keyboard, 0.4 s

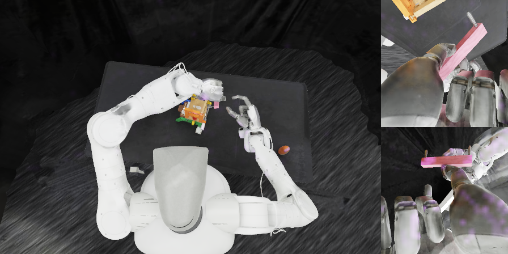R 176 987 415, -87 -2 49, -48 19 -85, 40, tips -48 -71 200, -46 -120 200, -24 -78 98, -3 -82 92, 18 -87 80. L 107 960 435, 26 91 32, 96 -28 2, 17, tips -42 80 194, -43 106 195, -25 75 101, -5 78 96, 15 80 86. Camera 1288, -1 96 30, 100 1 0

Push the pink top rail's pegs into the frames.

R> z3 L> a3 f18 w1 i6 e4 j3 x17
